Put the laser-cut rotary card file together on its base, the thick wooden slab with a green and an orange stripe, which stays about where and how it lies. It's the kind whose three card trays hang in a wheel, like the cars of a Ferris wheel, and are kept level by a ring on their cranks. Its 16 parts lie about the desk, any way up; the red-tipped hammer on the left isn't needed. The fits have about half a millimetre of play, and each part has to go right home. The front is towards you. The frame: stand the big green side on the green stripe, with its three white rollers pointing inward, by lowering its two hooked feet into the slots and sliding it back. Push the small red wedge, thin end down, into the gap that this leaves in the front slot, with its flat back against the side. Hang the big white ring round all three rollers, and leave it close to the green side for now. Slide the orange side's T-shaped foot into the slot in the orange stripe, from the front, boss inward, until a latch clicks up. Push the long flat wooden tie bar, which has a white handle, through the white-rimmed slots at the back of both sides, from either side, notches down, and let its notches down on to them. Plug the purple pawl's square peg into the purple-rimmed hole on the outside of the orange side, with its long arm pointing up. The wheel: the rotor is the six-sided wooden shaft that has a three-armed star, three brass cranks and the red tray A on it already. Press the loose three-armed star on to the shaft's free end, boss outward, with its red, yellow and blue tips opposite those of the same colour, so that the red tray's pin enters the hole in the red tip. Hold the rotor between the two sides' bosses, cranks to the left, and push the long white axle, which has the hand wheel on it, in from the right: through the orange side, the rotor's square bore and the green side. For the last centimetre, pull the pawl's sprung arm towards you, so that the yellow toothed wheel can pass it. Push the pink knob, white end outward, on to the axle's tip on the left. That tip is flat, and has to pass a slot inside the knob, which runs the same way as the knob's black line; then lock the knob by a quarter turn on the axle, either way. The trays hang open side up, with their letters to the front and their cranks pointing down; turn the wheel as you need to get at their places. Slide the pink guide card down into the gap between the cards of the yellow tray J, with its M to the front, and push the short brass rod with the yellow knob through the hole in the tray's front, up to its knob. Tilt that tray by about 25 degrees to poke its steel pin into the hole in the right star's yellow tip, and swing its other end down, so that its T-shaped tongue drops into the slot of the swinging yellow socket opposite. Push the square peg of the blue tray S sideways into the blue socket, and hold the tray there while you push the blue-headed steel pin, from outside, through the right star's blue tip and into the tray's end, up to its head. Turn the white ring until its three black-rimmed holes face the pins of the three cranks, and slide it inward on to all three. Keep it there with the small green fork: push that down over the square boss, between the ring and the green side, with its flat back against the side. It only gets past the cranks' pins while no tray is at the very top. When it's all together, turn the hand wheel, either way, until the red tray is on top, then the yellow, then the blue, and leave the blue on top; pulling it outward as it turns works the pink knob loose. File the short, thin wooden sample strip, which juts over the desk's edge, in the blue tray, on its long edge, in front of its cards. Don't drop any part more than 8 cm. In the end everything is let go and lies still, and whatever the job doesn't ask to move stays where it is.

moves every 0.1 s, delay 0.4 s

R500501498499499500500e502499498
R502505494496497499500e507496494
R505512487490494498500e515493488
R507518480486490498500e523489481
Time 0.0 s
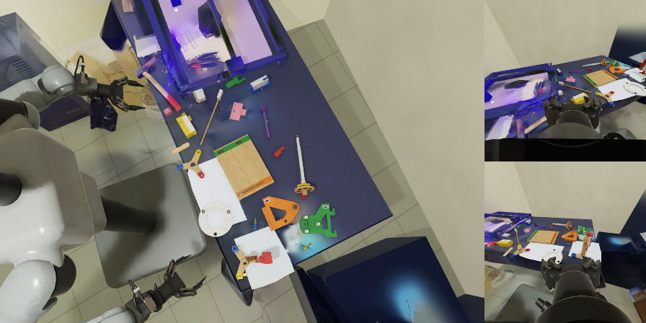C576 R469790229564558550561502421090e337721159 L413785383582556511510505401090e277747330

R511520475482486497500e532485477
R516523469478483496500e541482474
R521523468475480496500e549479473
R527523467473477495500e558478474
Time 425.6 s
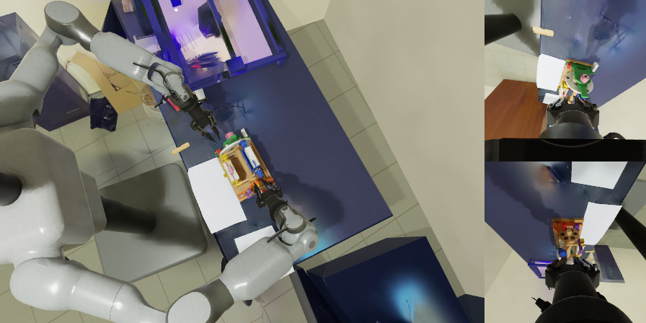C576 R518781301468571563412502453024e472700203 L482783336549575454570498571011e366717411

R516518483491500496509 L504521483495488496500
R514517484491501497507 L497524479495491498500
R514517486492501497500 L499523481496492498500
R516521483491500496500 L504525482495489496500
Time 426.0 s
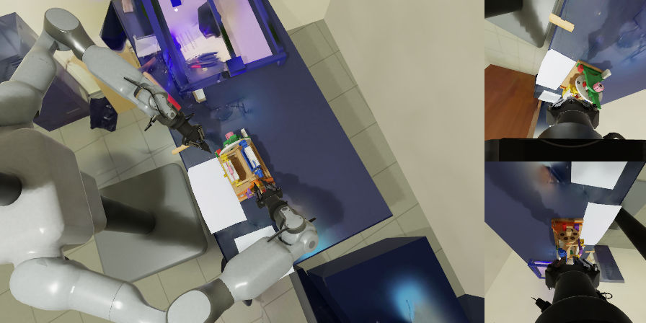C576 R519782300469572562412502453025e473699204 L478792328559569459557500582000e361724410

R514520485492500497500 L501526481495490498500
R510523487494500498500 L501527483496490498500
R510528487494500497500 L506526483495488496500
R508527488494501498500e502502514 L502526483496490498500
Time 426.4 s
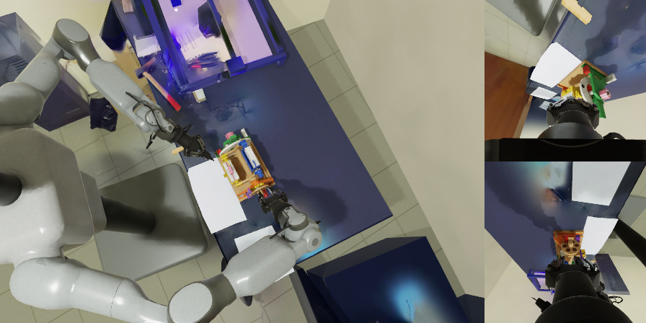C576 R526790292474582552411501454033e474699208 L480802320570562465542504591000e363734405

R503514495497500499500e502498510 L507526486496490498500
R502504498 L515524487496489496500
R502498500 L514526487496490497500
R502499499 L508515495498495499500
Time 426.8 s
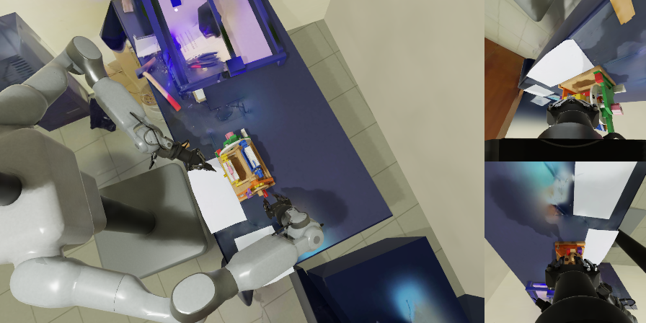C576 R529798288476586546411500454033e474701212 L481811314576558471530508595000e366745399

L511510500499496500500e502512488
L516507501499496499500e504512487
L516507498499496499500
L513506501499497499500
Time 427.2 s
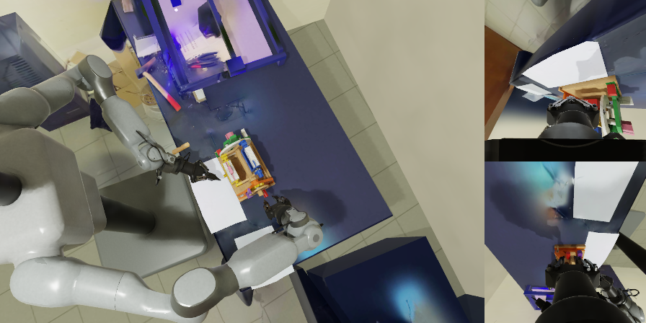C576 R530801287477587544411500454033e475701214 L485820308582553478518513598000e370756390

L511504501499497498500
L509504502
L507503501
L507501501500498499500
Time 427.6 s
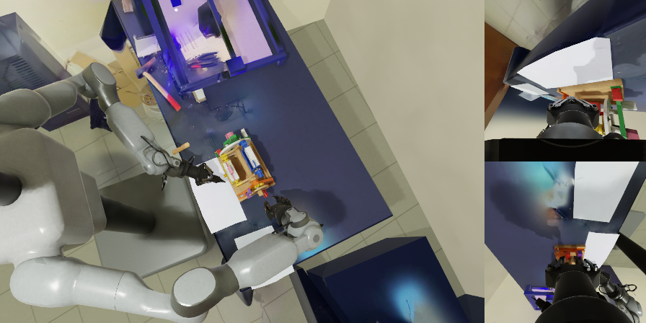C576 R530801287477587544411500454033e475700214 L490823307583552481513514598000e372760386

L508501501
Re500495504 L507501500
Re501495504 L507502502499498500500
L505499501
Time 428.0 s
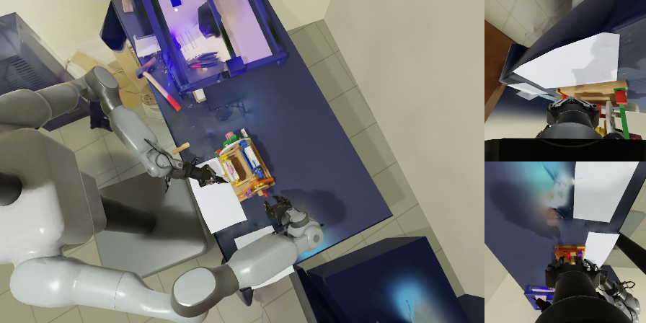C576 R530801287477587544411500454033e475700214 L493825306584551483511515598000e374762383

L503498501
L501499502
L501499502
L501499502
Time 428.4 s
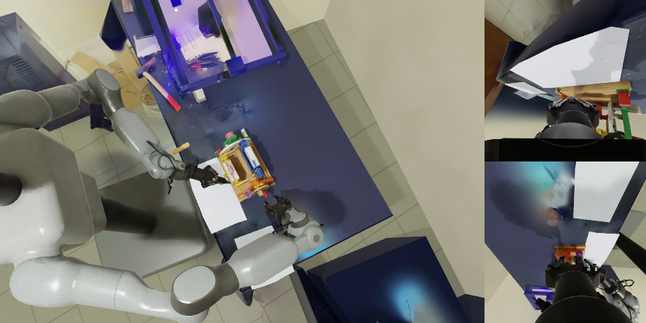C576 R530801287477587544411500454033e475699215 L495826306584551484510515598000e375763382

L501499502
hold
hold
R498506504 L503505500
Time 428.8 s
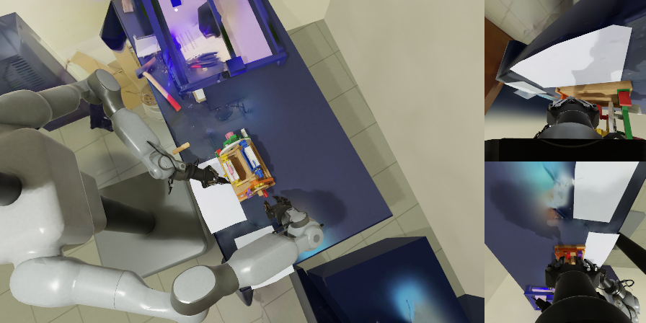C576 R530801287477587544411500454033e475699215 L495825306584551484509516598000e375763381

R497512507 L506509500501500499500
R494515507 L506510499
R495514506 L504510498
R496509503 L503507498
R497507503 L501505498
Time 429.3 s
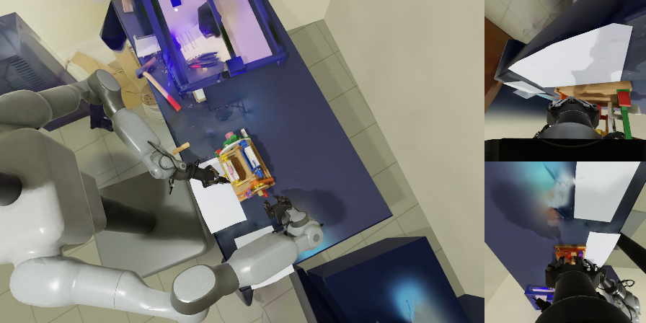C576 R530802288478587544411501454033e475700216 L497826307585550485509515598000e376763381

R497506503 L500504498
R497507503 L499504498
R497507502 L499504498
R498507502 L499505498
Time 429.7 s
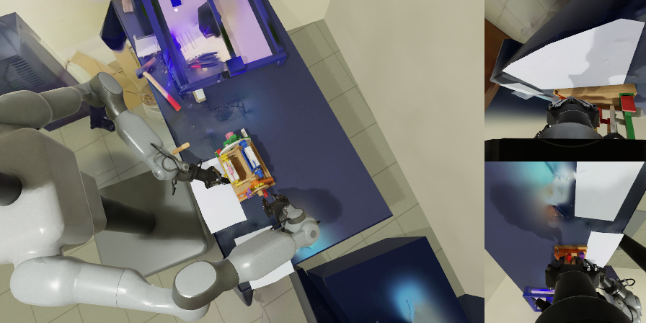C576 R529806290478587544411500454033e475702217 L498829307585550485509515599000e377764379

R497507503 L499506498
R498505502 L498506498
R498503501499500501467 L497506499
R499502500500500501467 L496506499
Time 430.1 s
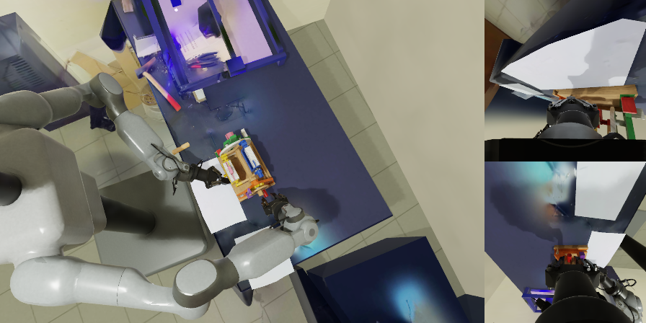C576 R528808291477587544411500454033e475703218 L499830307585550485509515598000e377765379

R499501500500500500478 L496506499
R499501500500500500484 L497505499
R499501500500500500484 L497505499
R500501499500500500484 L497505499
